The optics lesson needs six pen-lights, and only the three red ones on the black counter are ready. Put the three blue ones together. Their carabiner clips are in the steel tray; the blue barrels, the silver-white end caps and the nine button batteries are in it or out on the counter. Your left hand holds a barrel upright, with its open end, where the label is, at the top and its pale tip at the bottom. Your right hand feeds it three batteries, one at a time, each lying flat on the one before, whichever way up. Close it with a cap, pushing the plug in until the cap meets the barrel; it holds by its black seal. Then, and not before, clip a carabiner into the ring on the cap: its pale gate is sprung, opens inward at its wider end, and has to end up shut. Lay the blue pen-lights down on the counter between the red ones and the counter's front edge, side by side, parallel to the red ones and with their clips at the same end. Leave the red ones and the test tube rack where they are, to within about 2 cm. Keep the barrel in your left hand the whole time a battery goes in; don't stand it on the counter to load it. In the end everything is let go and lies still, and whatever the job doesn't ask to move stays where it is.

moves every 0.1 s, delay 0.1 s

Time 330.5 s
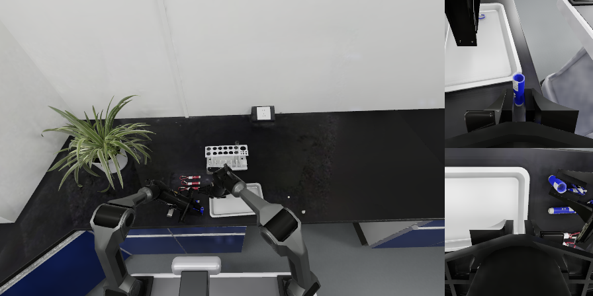C550 R486708351480597513402481494014 L468720337574565485484495401012

R541502522504512498500
R529501515503508498500
R530501513503508498500
R534502513503509498500
R541502516503512498500
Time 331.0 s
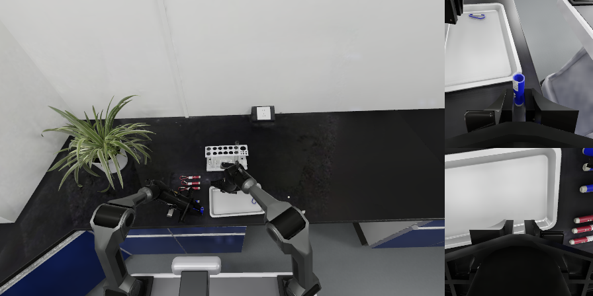C550 R499710358485597519402483507014 L468720337574565485484495401012

R531501512503509498500
R532502511503508498500
R535503510503509497500
R543504512503511497500
R532502509502508498500
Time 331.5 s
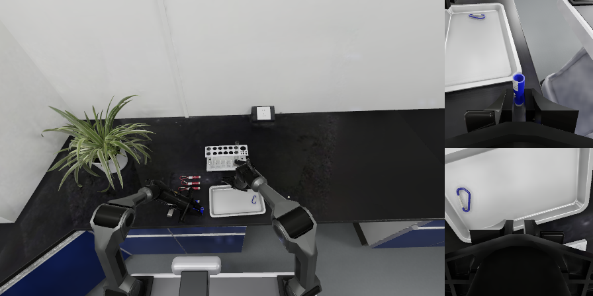C550 R510711363490597522403485518014 L468720337574565485484495401012

R533502508502508498505
R536503507503509497505
R544504508503511496500
R533503506503508497500
R534503504502508497500
